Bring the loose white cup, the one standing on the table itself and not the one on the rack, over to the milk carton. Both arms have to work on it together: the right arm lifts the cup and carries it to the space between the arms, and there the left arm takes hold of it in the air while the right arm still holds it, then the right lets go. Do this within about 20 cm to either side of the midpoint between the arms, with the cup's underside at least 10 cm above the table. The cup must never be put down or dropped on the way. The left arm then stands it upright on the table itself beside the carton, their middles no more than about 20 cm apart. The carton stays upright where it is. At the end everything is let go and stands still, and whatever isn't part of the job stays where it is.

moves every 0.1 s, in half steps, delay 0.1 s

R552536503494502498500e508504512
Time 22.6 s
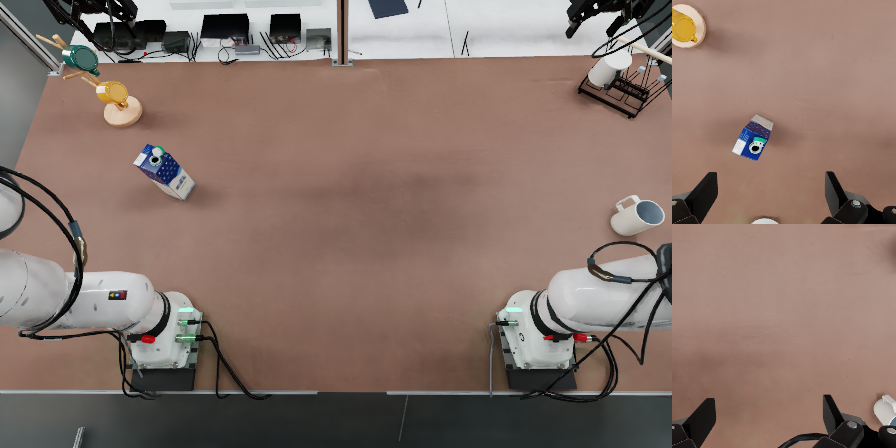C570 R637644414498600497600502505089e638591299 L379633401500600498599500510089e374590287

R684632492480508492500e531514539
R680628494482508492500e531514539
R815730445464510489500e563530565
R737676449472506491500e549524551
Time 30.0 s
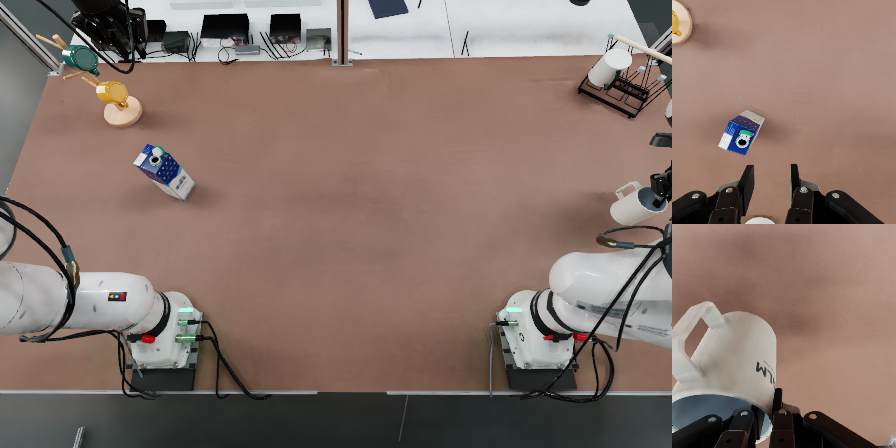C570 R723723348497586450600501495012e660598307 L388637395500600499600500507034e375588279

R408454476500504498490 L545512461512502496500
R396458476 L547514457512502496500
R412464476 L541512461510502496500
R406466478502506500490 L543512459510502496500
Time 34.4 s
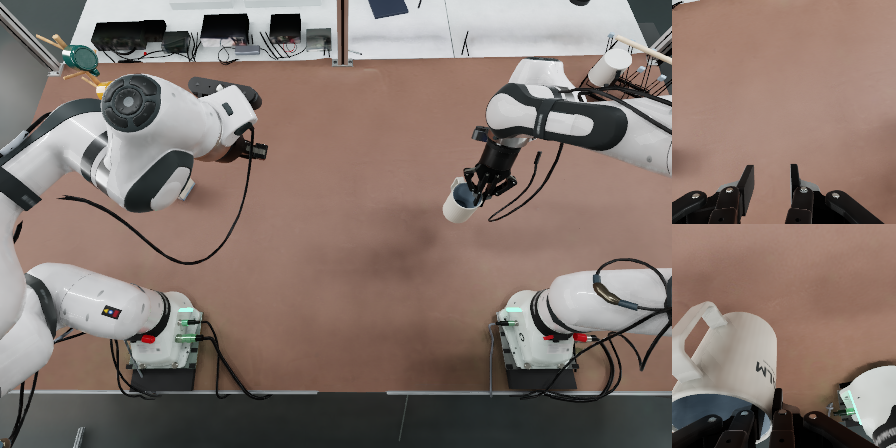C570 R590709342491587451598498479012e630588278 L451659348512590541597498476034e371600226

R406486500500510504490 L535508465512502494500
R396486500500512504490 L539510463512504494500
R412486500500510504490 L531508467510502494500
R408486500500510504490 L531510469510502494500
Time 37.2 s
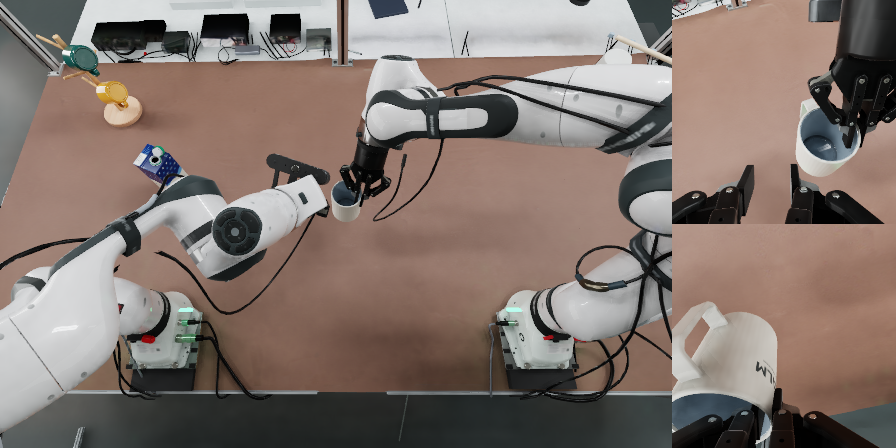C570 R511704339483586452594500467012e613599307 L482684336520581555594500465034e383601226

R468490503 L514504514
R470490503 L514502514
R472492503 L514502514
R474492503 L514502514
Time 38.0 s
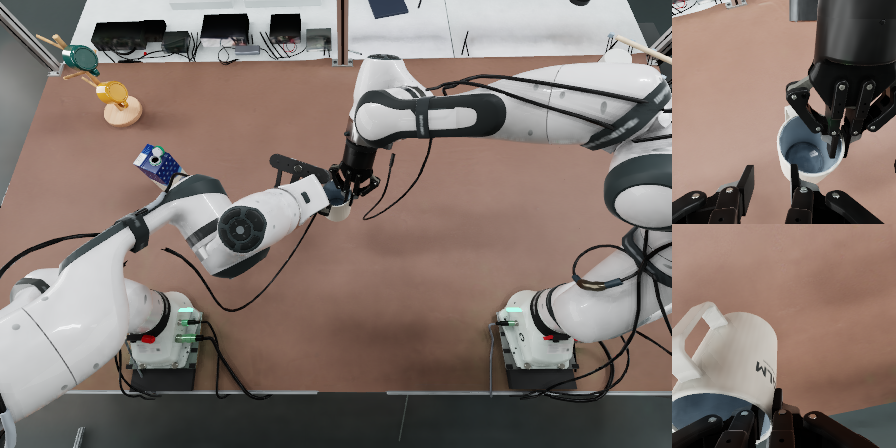C570 R504704340483586452594500467012e610601310 L483687337520581555594500466034e385600228

R494492502 L512494508
R496490502 L512494508
R496492502 L510494508
R498494502 L508496506
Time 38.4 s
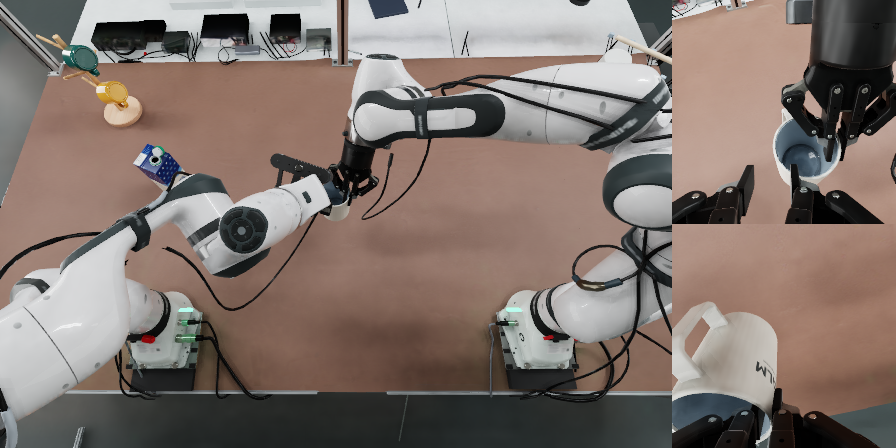C570 R503703340483586452594500467012e610601310 L483687338520580556594500466034e386600228

R502496502 L504498504
R506498502
R506500502
R506498500
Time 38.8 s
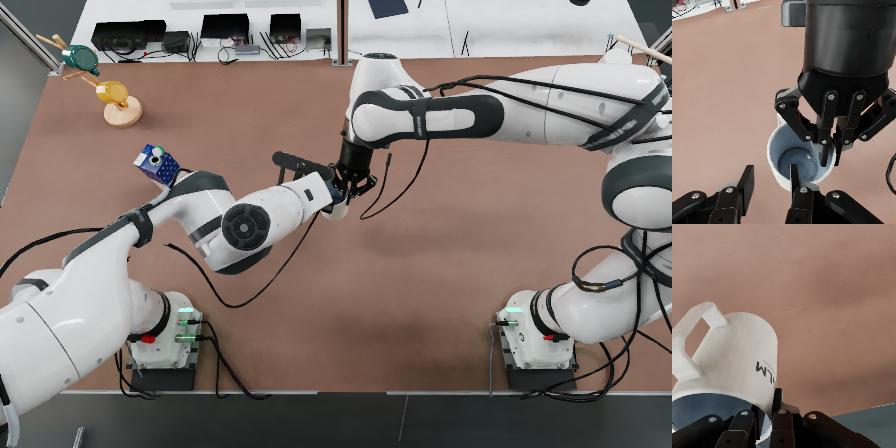C570 R503703340483587453594500466012e609601310 L484686339520580556594500466034e386599229

R506498498
R504498498
R504498496
R504498496
R504498498
R504498498 L502524518
R506498498 L505544534
R504500498 L505556542
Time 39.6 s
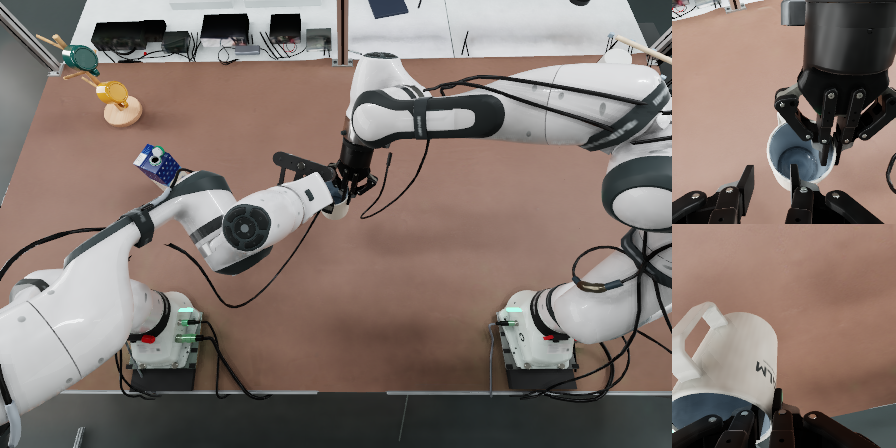C570 R503703340483587453594500466012e609601310 L485687340521580557594500466034e387599230

R504500498 L505562544
L507556538
L509546530
L510536522
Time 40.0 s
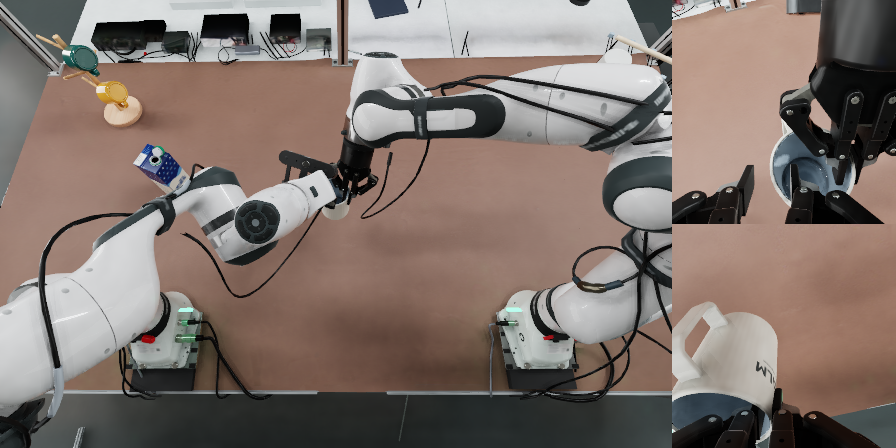C570 R503702340484587453594500466012e610601310 L485695346520580557594501466034e394598236

L510528516
L510520514
L508516512
L508514512
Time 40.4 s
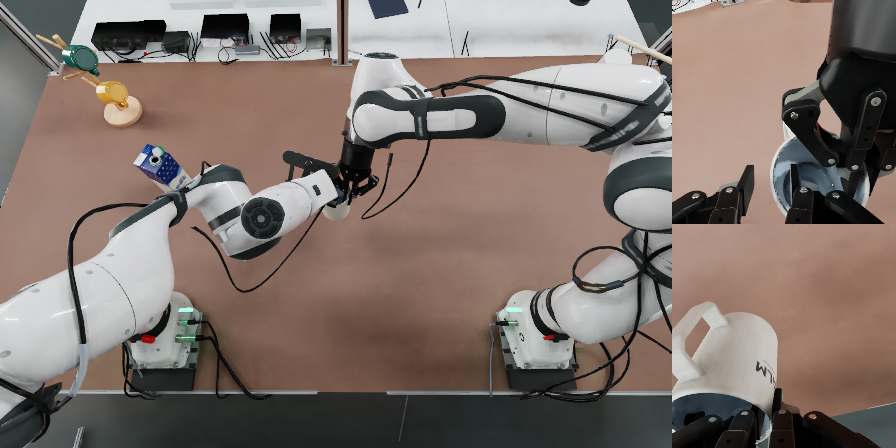C570 R504703340484587453594499466012e610601309 L486699348520580557594500466034e398597240

L508514512
L506514512
L506510510
L504506506
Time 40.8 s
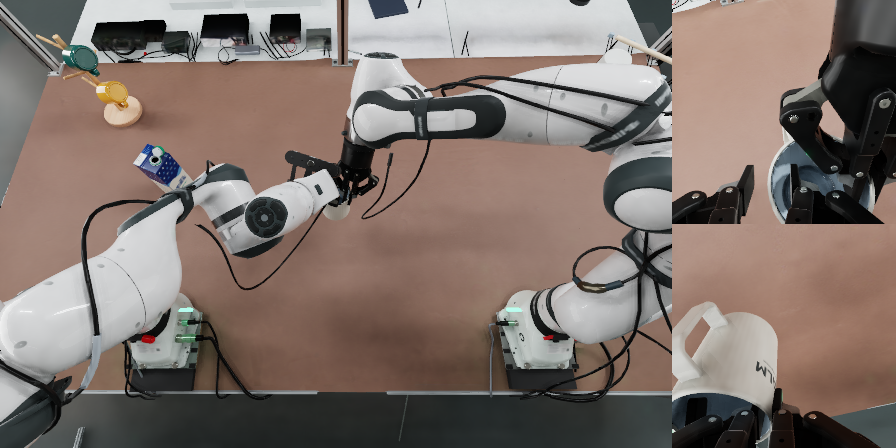C570 R504702340484587453594499466012e610601309 L487702350520580557594500466034e401598241

L504502504500502498495
L502502502500502498495
L502502502500500500492
L498506502
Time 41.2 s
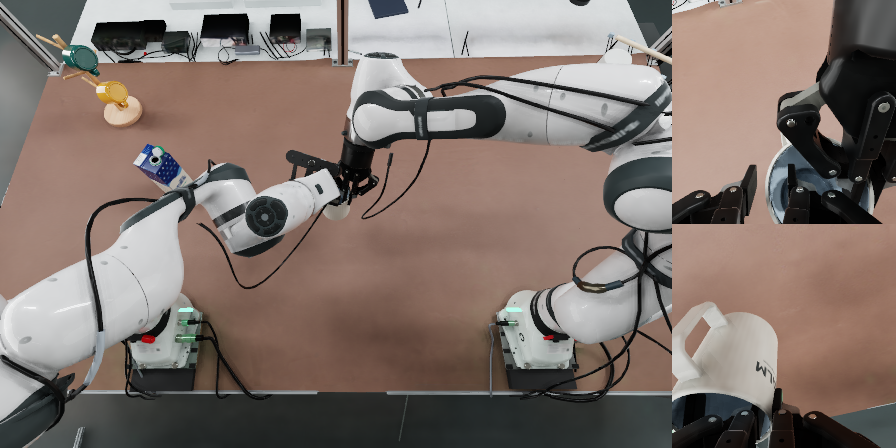C570 R504702340484587453594499466012e610601309 L488702350521580557594500466029e401597242

L498504502498500500471
L498502502498500500474
L500500502500500500474
L496500504500500500488
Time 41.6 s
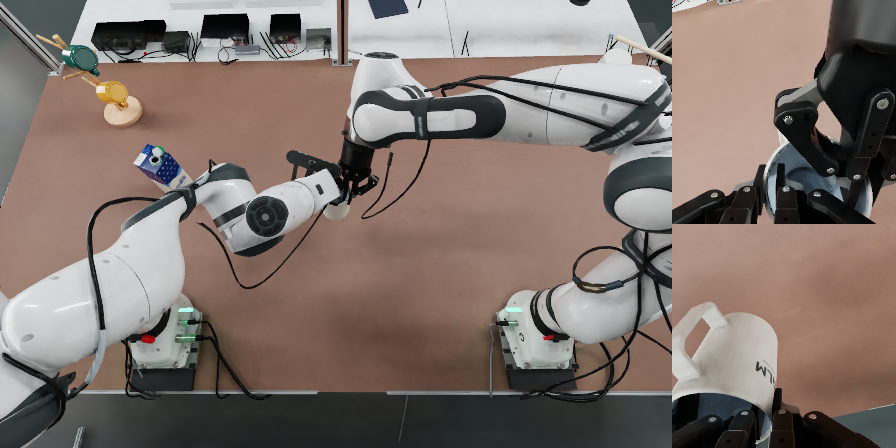C570 R504703340484587454594500467012e610601309 L488702350521580557594500465012e401597243

L496500504500500500488
L496500504500500500488
L496500504
L496500504
L496500504
L496500504
L496500504
R498498498 L496500504
R498498496 L496500504
R498498496 L496500504
R496498496 L496500502
R496498496 L496500502
R496498496 L496500502
R496498496 L496500502
R496500496 L496500502
R498500496 L496500502
R498500496 L496500502
R498500496 L496500502
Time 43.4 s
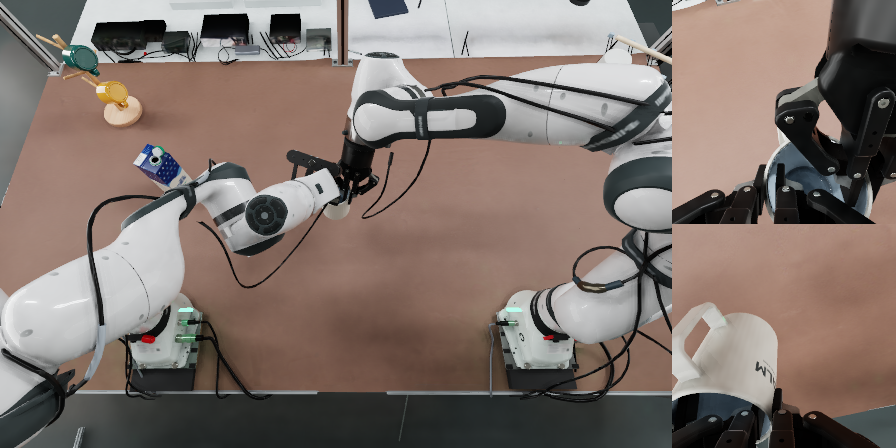C570 R504703340483587454594500467012e610601309 L488702350522580556594499465012e401597243

R498500496 L496500502
R498500496498502500519 L496500502
R498500496498502500519 L496500502
R498500496498500500519 L496500502
R504502502500498500508
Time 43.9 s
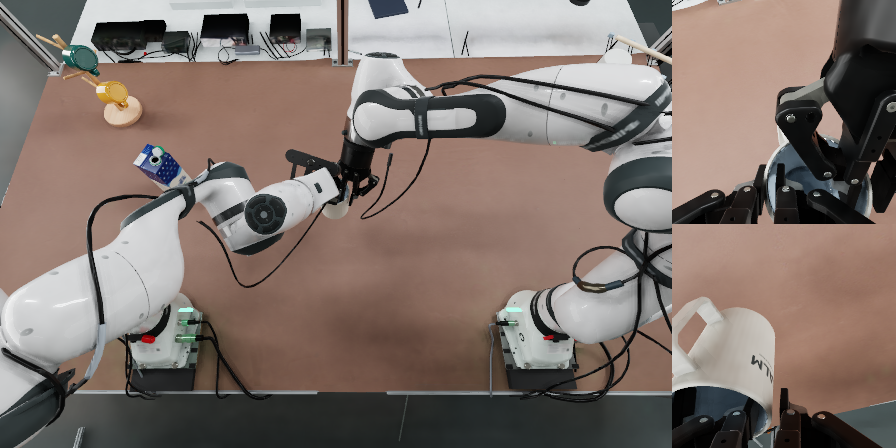C570 R503702339482586453594500465026e610601309 L487703351521580556594500465012e401597243

R506504504 L508496494
R506504504 L510496494
R506504504 L508496494
R506504504 L510496494
R506504504 L510496494
R506504504 L508496494
R506504506 L508496496
R508482518 L506496496
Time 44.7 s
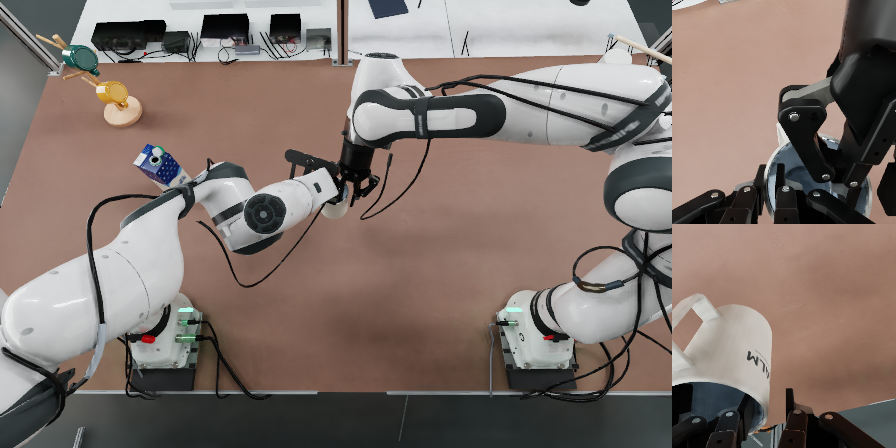C570 R503702339483586452594499465030e610601309 L487703351521580556594500465012e401597244

R511460530 L506496498
R515434544 L504498498
R515418554
R515412556506502500500
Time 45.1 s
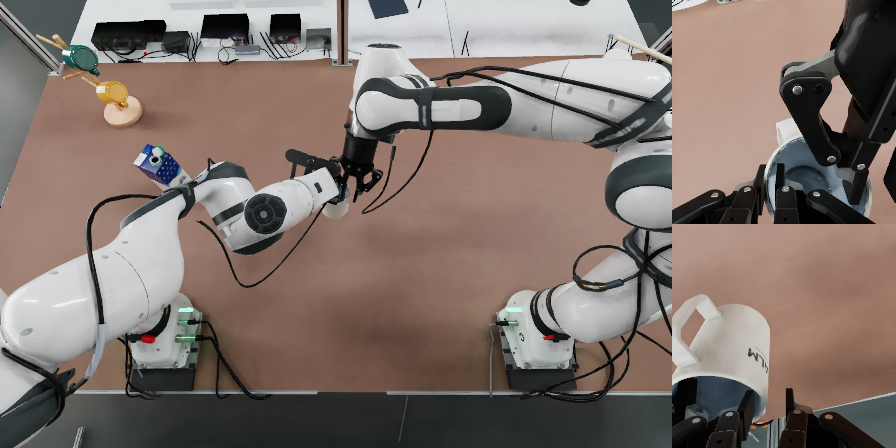C570 R505697341483585450594499466030e611600310 L487702351521580556594499465012e401597243

R525414553508502500540 L482502500
R533418549508502500540 L462504503
R541422545506502498540 L444506507
R553426537506502498540 L420510510500490500490
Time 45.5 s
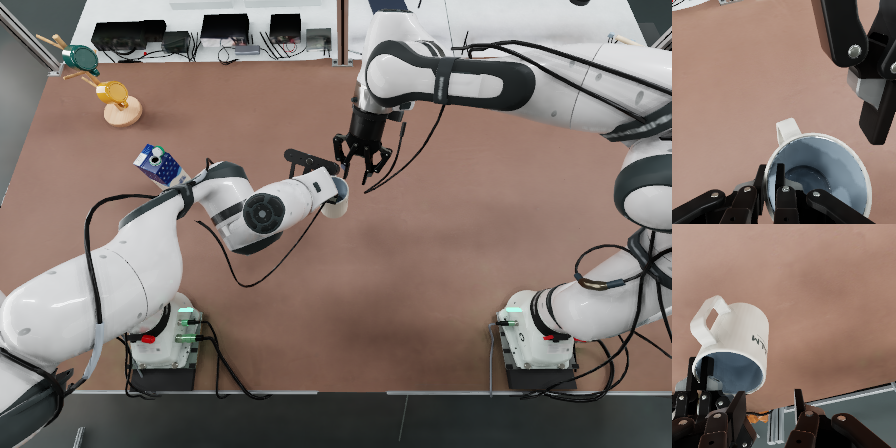C570 R508686347483585450594499466045e613599309 L487702351521580556594499465012e401597243

R559432531506502500531 L404514512500482500490
R561438525506502500519 L400514512502476500490
R558446517506502502506 L396512512502466500490
R552452511 L392510510504456500490
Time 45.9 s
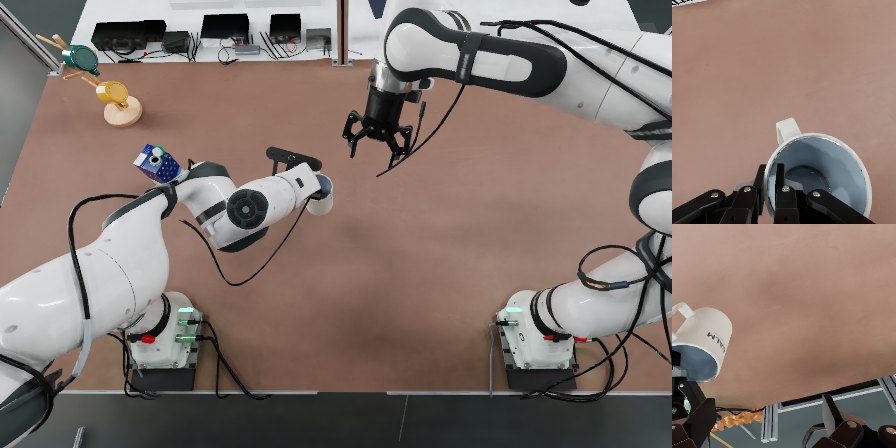C570 R517675351485586451594498467088e616597305 L476704354518581556596499471012e398596242

R534468507 L412504504504464500490
R520484504 L410502506504460502490
R508494502 L402504506502456500490
L418506504502462500490
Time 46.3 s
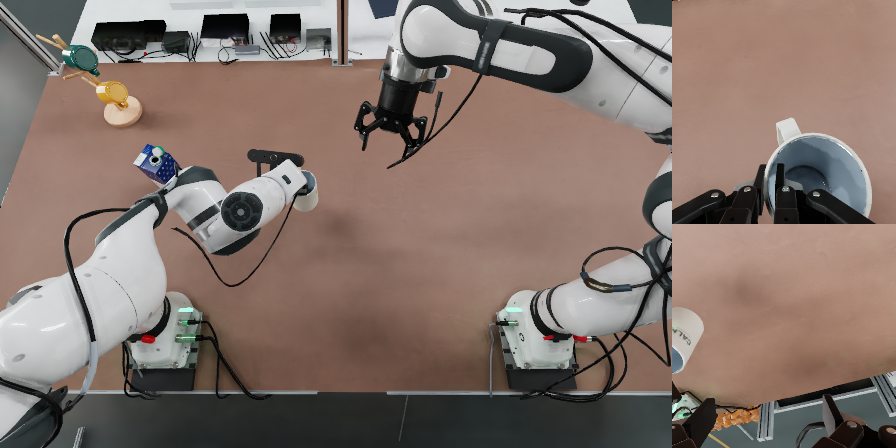C570 R524669352485587452595498468089e619594301 L463705356506580559600500491012e399600235

R500500504 L410506506502460500490
R500500506 L402508510502456500490
R498500508 L416508508500464500490
R496500506 L408508512502460502490
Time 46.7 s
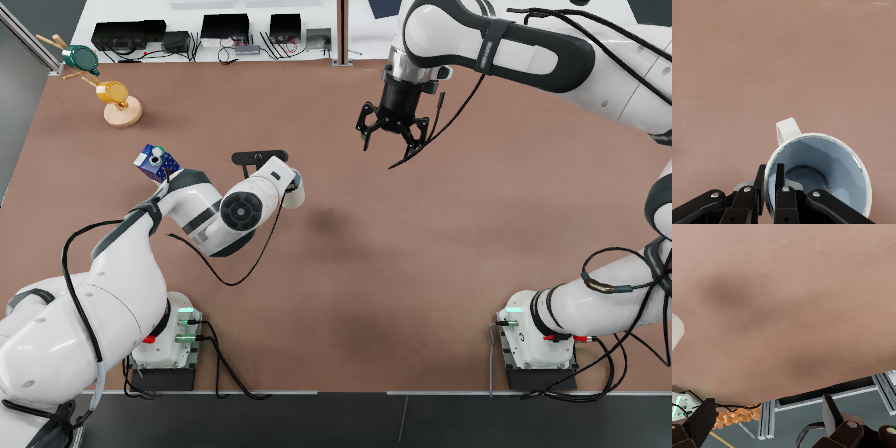C570 R524669352484586452594499467089e619594300 L452706357495580560600499510012e400603230

R494500502 L402510514500456500490
R494502500 L416510510500462500490
R494502498 L410510512500460500490
L404512512500456502490
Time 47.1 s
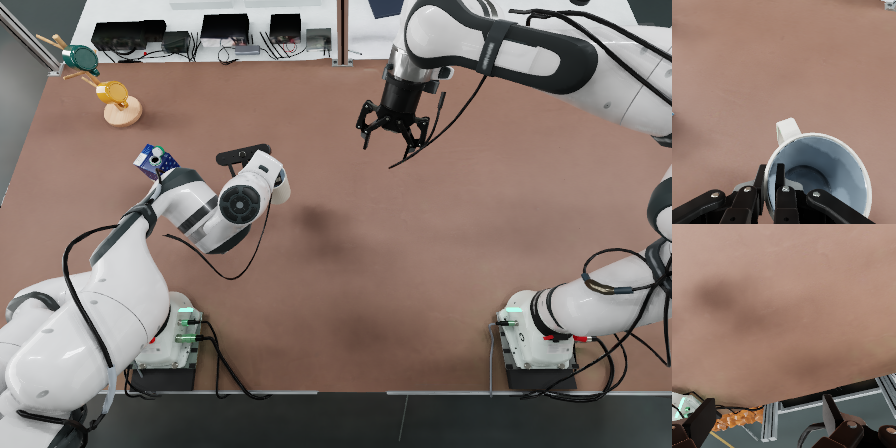C570 R524669352483587453594500466089e620594299 L441707359484580558596499528012e402606227

L418512508500462502490
L412514508502460502490
L408516508502456502490
L422514504500464502490
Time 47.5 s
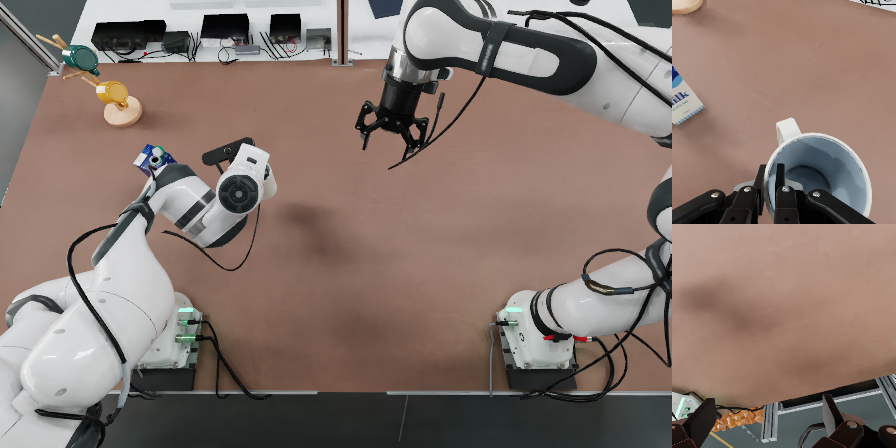C570 R524669352483587453594500466089e620594299 L430708360473580554589499546012e406608226

L414516506500460502490
L408518506500456500490
L424518504500464500490
L420522506498464500490
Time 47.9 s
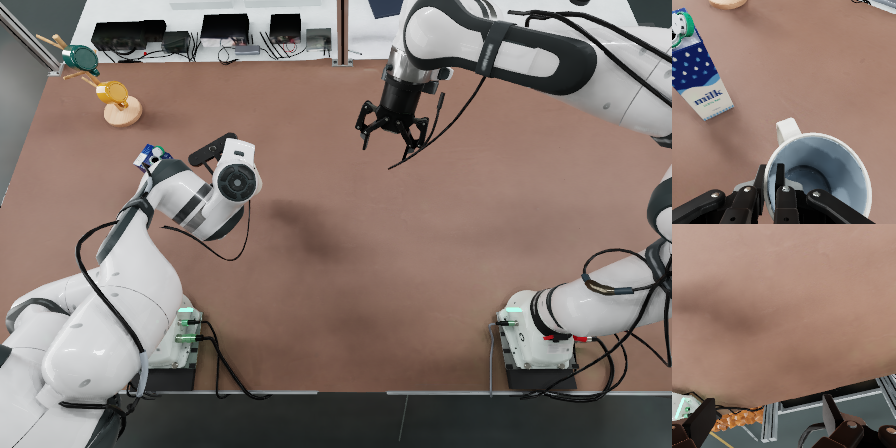C570 R524669352483587453594500466089e620594299 L419709362463580548578499562012e410610227

L416530506498464500490
L418530502498464500490e550520523
L416544504498472502490e547516529
L416556502498482502490
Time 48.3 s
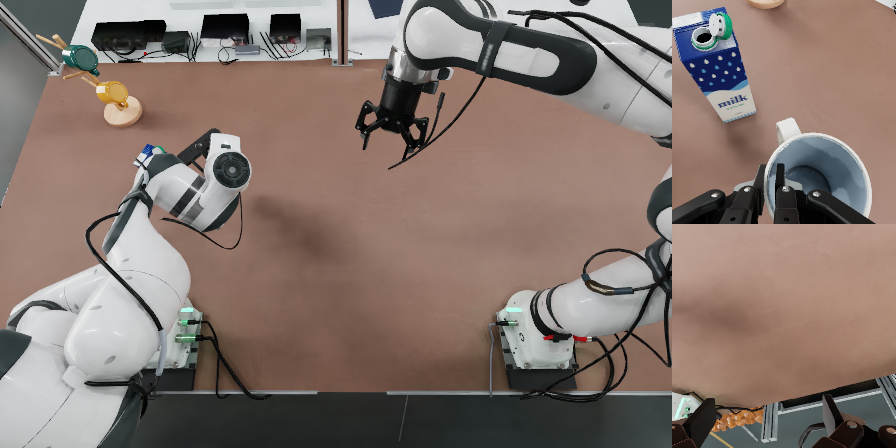C570 R524669352483587453594500466089e620594299 L408712364456580541567499574012e416611231

L414564504500488502490
L434556501500492500490
L450570497498494498490
L468578495498496494490
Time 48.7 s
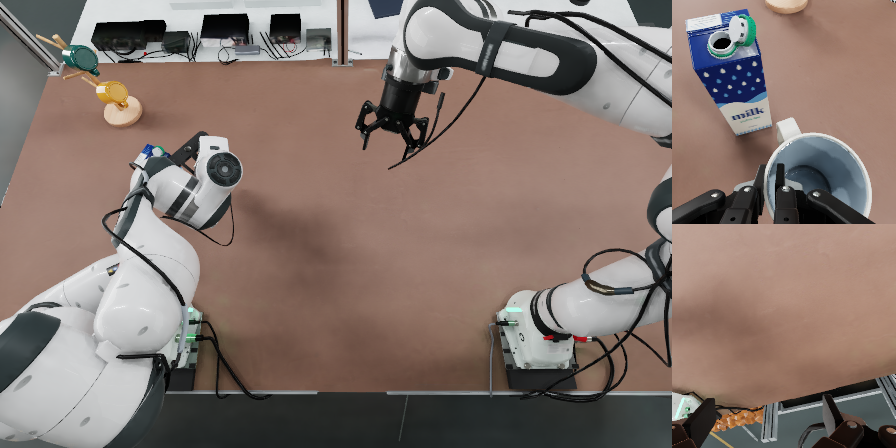C570 R524669352483587453594500466089e620594299 L397719366451578539563500578012e422612237

L478584494496498494490
L484570490494498492490
L492564488494498492490
L498556488496498490490
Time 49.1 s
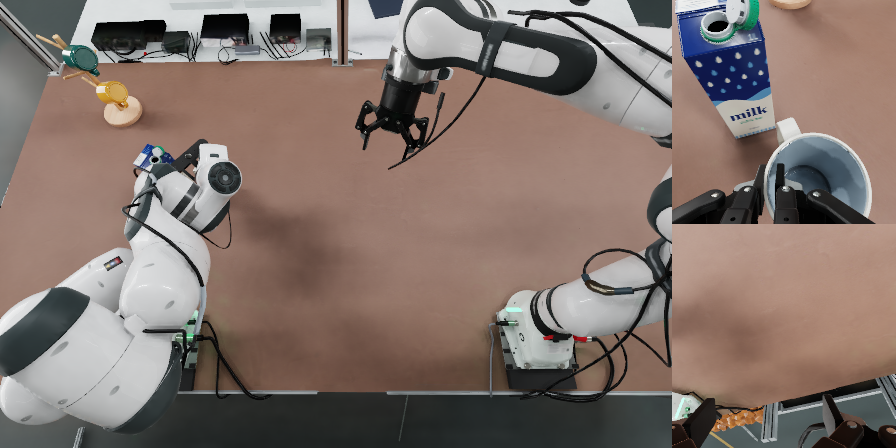C570 R524669352483587453594500466089e620594299 L394727367450577540563501578012e426613243

L502550488496498492490
L500546486496498492490
L500542488496496492490
L500538488496496492490
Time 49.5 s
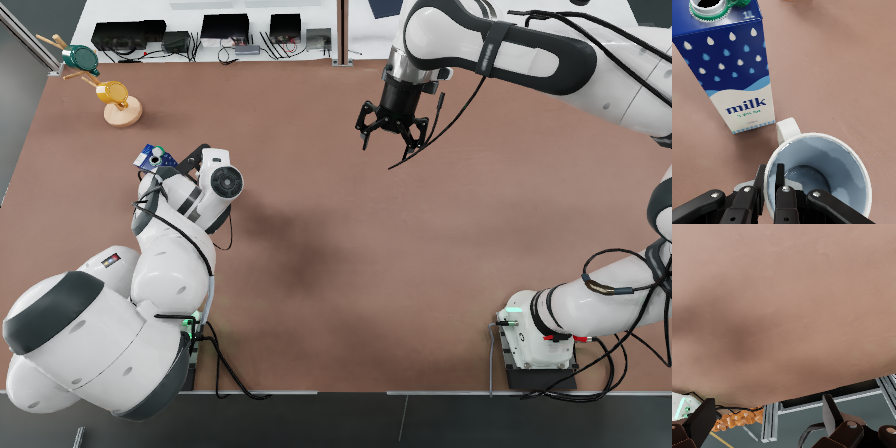C570 R524669352483587453594500466089e620594299 L393732367450577540563501578012e428613248

L502536490496496492490
L504536490496498490490
L506530492496498490490
L506528492496498490490e504496522
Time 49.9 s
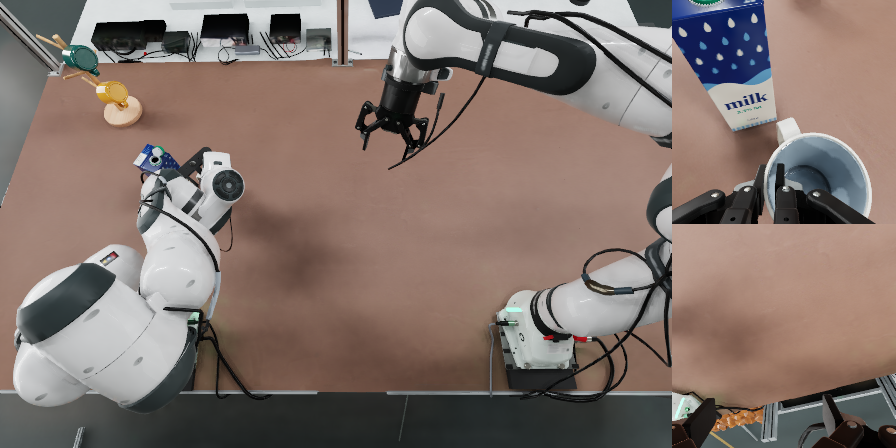C570 R524669352483587453594500466089e620594299 L393735366450577539563501578012e430613250

L506528490496496490490e504496520
L506524492496498492490
L506516494496500494490
L504512498496500494490
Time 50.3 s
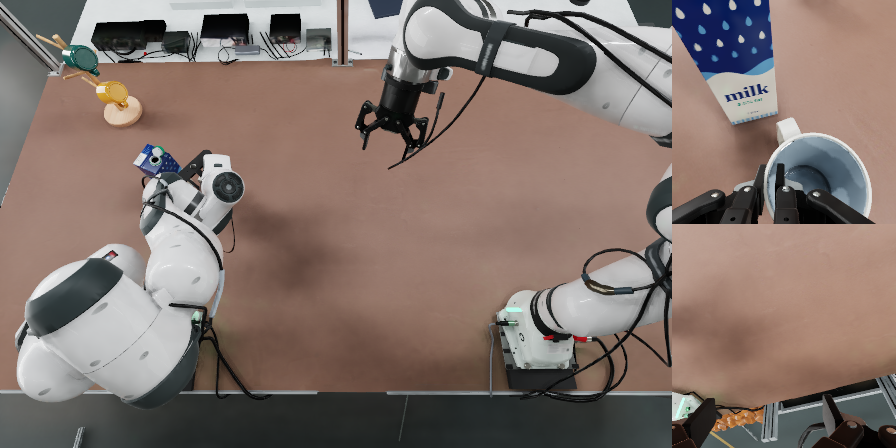C570 R524669352483587453594500466089e620594299 L393738365451578539562500579012e431614251

L504508498496500494490
L504508498496500494490
L504510498496500496490
L504510496
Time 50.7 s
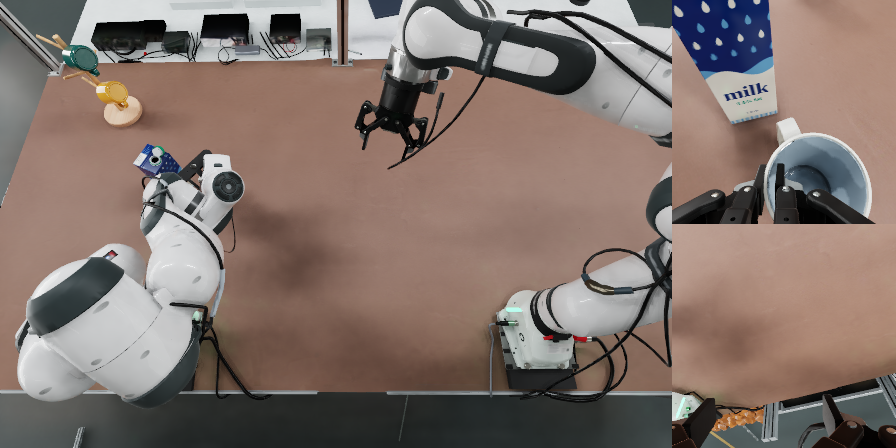C570 R523669352483587453594500466089e619594300 L393738366451578538561500579012e431614251

L504508496
L504506496
L504504496
L504504494
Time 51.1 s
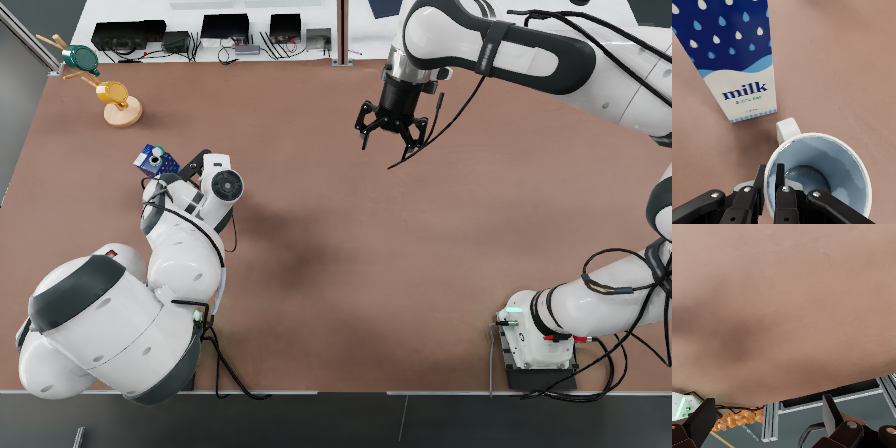C570 R523669352483587453594500466089e619594300 L393739366452579538561500579012e431614252

L502504494
L502504494
L502504494
L502504494
L502504494
L502504494
L502504494
L502504494498500498524
L502504494498500498524
L502504494498500498524
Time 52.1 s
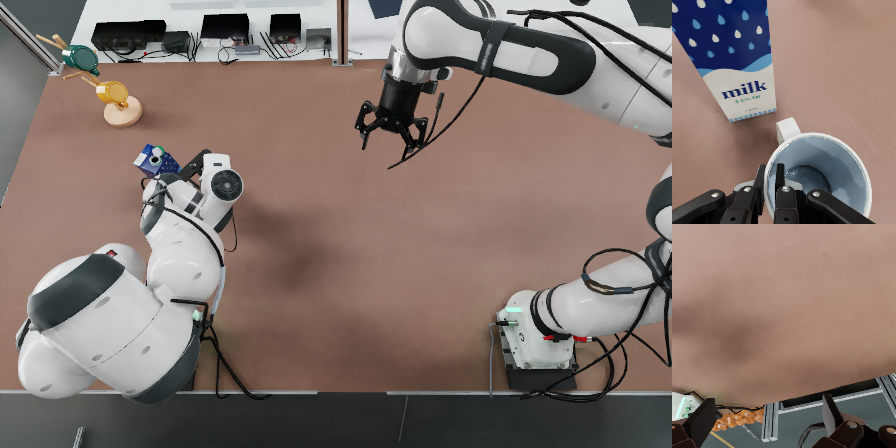C570 R523669352483587453594500466089e619594300 L394739366452579538562499579016e431614253

L498502498500500500515
L492496502
L488494506
L490494506
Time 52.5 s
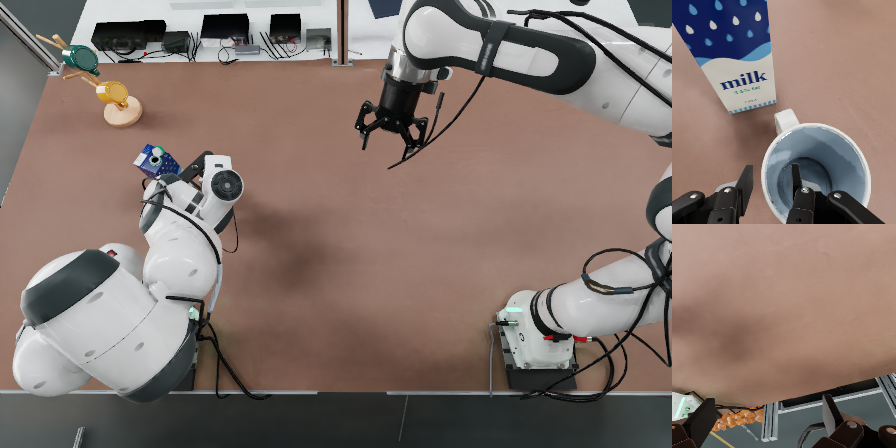C570 R523669352483587453594500466089e619594300 L395740365454581536562500579036e430612253

L490494506
L490494504
L492494504
L494494506
L494492506
L498468504
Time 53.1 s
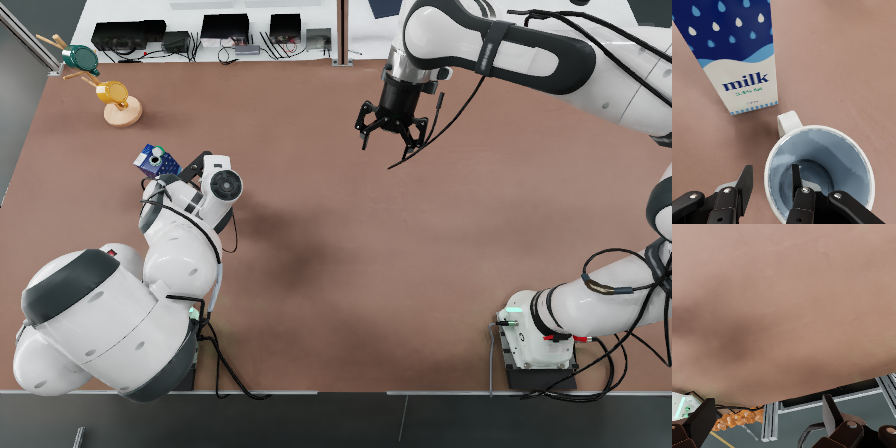C570 R523669352483587453594500466089e619594300 L394740364454581536561500579036e430613254

L500444502
L506406494
L512382484
L516368478500502502540
